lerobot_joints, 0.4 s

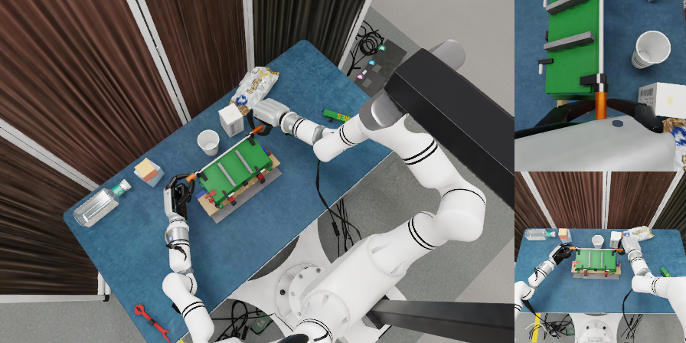R joints 102 -74 -20 -95 9 45 2, 521 -104 185, 0 49 -87, 100 -1 -1, 13, tips -10 82 127, -8 120 133, -15 88 81, -33 87 76, -52 92 73. L joints -24 -112 -76 -54 -155 23 -167, 524 147 187, 16 -94 31, 91 2 -41, 18, tips -7 78 136, -5 120 143, 6 89 89, 23 90 84, 42 97 82. Camera 139 207 1201, 26 -21 -94, -64 -77 0
{"right_j1.pos": 102.4, "right_j2.pos": -74.0, "right_j3.pos": -19.6, "right_j4.pos": -94.5, "right_j5.pos": 8.6, "right_j6.pos": 45.4, "right_j7.pos": 2.4, "right_grip.pos": 12, "right_thumb_x.pos": -9.5, "right_thumb_y.pos": 82.0, "right_thumb_z.pos": 126.6, "right_index_x.pos": -8.1, "right_index_y.pos": 119.5, "right_index_z.pos": 132.8, "right_middle_x.pos": -15.0, "right_middle_y.pos": 88.0, "right_middle_z.pos": 80.7, "right_ring_x.pos": -32.9, "right_ring_y.pos": 87.4, "right_ring_z.pos": 75.9, "right_little_x.pos": -51.9, "right_little_y.pos": 92.2, "right_little_z.pos": 72.7, "left_j1.pos": -24.2, "left_j2.pos": -112.3, "left_j3.pos": -76.3, "left_j4.pos": -54.1, "left_j5.pos": -155.4, "left_j6.pos": 23.4, "left_j7.pos": -166.9, "left_grip.pos": 18, "left_thumb_x.pos": -7.2, "left_thumb_y.pos": 78.0, "left_thumb_z.pos": 135.9, "left_index_x.pos": -5.4, "left_index_y.pos": 120.4, "left_index_z.pos": 143.0, "left_middle_x.pos": 5.6, "left_middle_y.pos": 89.0, "left_middle_z.pos": 88.7, "left_ring_x.pos": 23.4, "left_ring_y.pos": 90.3, "left_ring_z.pos": 84.2, "left_little_x.pos": 41.9, "left_little_y.pos": 97.1, "left_little_z.pos": 81.7}

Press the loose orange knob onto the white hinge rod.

{"right_j1.pos": 102.4, "right_j2.pos": -74.0, "right_j3.pos": -19.5, "right_j4.pos": -94.5, "right_j5.pos": 8.5, "right_j6.pos": 45.4, "right_j7.pos": 2.4, "right_grip.pos": 0, "right_thumb_x.pos": -9.4, "right_thumb_y.pos": 81.2, "right_thumb_z.pos": 127.0, "right_index_x.pos": -8.0, "right_index_y.pos": 119.0, "right_index_z.pos": 132.6, "right_middle_x.pos": -15.0, "right_middle_y.pos": 88.0, "right_middle_z.pos": 80.7, "right_ring_x.pos": -32.9, "right_ring_y.pos": 87.4, "right_ring_z.pos": 75.9, "right_little_x.pos": -51.9, "right_little_y.pos": 92.2, "right_little_z.pos": 72.7, "left_j1.pos": -24.4, "left_j2.pos": -112.5, "left_j3.pos": -76.2, "left_j4.pos": -54.2, "left_j5.pos": -155.3, "left_j6.pos": 23.4, "left_j7.pos": -166.8, "left_grip.pos": 0, "left_thumb_x.pos": -7.2, "left_thumb_y.pos": 77.7, "left_thumb_z.pos": 136.0, "left_index_x.pos": -5.4, "left_index_y.pos": 120.7, "left_index_z.pos": 143.1, "left_middle_x.pos": 5.6, "left_middle_y.pos": 89.0, "left_middle_z.pos": 88.8, "left_ring_x.pos": 23.4, "left_ring_y.pos": 90.3, "left_ring_z.pos": 84.2, "left_little_x.pos": 41.9, "left_little_y.pos": 97.1, "left_little_z.pos": 81.7}
